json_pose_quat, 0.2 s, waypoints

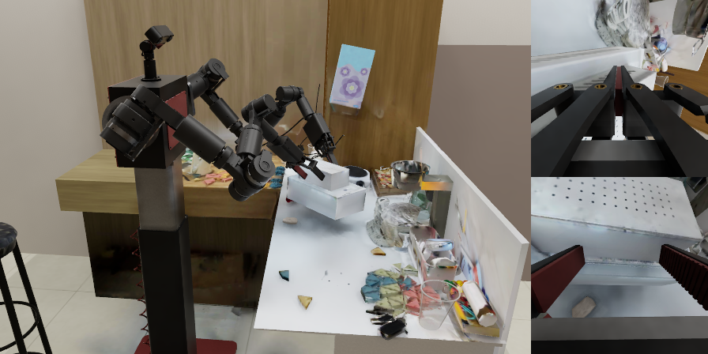R 503 45 185, 62 33 -71, 65 -72 24, 86. L 580 127 206, 43 -62 -65, 45 -48 76, 0. Camera 485 -1493 745, -10 93 -34, 99 11 0
{"right": {"position": [0.503, 0.045, 0.185], "rotation": [0.027, -0.846, -0.375, -0.378], "gripper": 0.086}, "left": {"position": [0.580, 0.127, 0.206], "rotation": [0.404, 0.853, 0.312, 0.107], "gripper": 0.000}}

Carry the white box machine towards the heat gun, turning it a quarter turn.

{"right": {"position": [0.512, 0.062, 0.191], "rotation": [0.059, -0.811, -0.441, -0.380], "gripper": 0.085}, "left": {"position": [0.568, 0.145, 0.207], "rotation": [0.396, 0.829, 0.372, 0.134]}}
